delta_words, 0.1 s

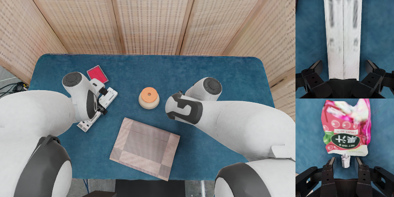R 187 847 298, -11 98 13, 66 17 -73, 39. L -269 855 284, 0 100 0, 81 0 -58, 85. Camera 873, 0 93 37, 100 0 0

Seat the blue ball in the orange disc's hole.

R right 1 down 1 close 1 L away 1 tipaway 0 close 1
